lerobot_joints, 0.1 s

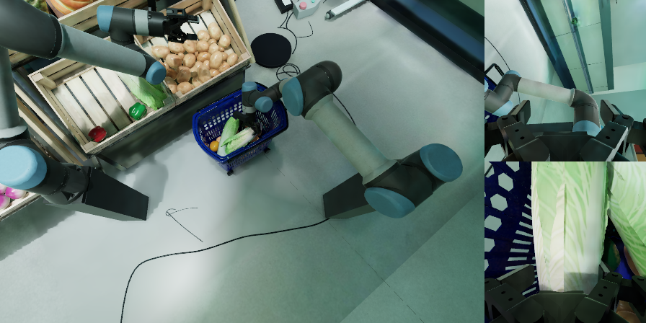R joints -145 0 58 -122 -74 255, 399 -80 188, -50 -1 -87, 61 72 -35, 73. L joints -222 -52 108 -217 -131 -65, 499 121 822, 10 -97 -24, -19 -25 95, 85. Camera -221 -29 1475, 33 -1 -94, -1 -100 0
{"right_j1.pos": -145.5, "right_j2.pos": -0.3, "right_j3.pos": 57.8, "right_j4.pos": -122.2, "right_j5.pos": -74.2, "right_j6.pos": 255.3, "right_grip.pos": 86, "left_j1.pos": -221.8, "left_j2.pos": -52.1, "left_j3.pos": 107.7, "left_j4.pos": -217.1, "left_j5.pos": -130.6, "left_j6.pos": -65.4, "left_grip.pos": 100}

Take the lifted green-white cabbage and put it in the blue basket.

{"right_j1.pos": -145.8, "right_j2.pos": 1.5, "right_j3.pos": 56.8, "right_j4.pos": -122.6, "right_j5.pos": -73.3, "right_j6.pos": 252.8, "right_grip.pos": 39, "left_j1.pos": -221.8, "left_j2.pos": -52.1, "left_j3.pos": 107.7, "left_j4.pos": -217.1, "left_j5.pos": -130.6, "left_j6.pos": -65.4, "left_grip.pos": 100}
